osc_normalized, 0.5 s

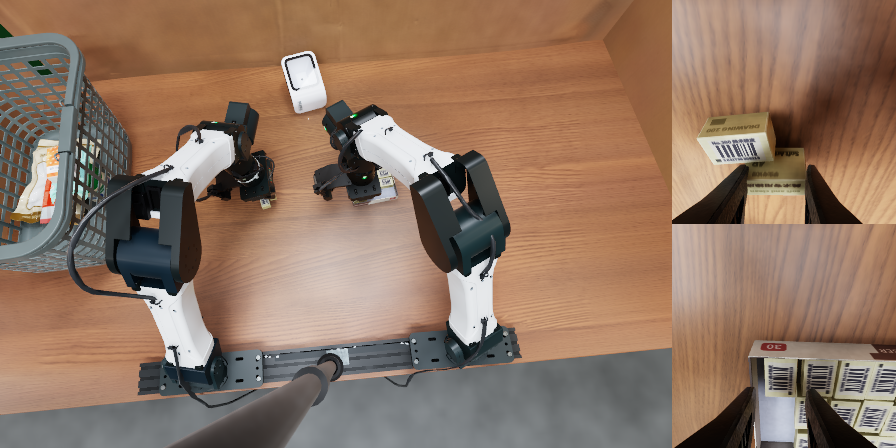R 352 -86 44, -2 -3 -100, 99 11 -2, 27. L 384 120 28, 1 -25 -97, 100 8 -1, 31. Camera 20 -10 824, 32 -2 -95, -9 -100 -1

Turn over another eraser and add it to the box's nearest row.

[-0.158, 0.000, 0.137, 0.109, -0.163, 0.158, 0.19, -0.051, -0.013, 0.296, -0.074, 0.103, -0.080, 0.53]
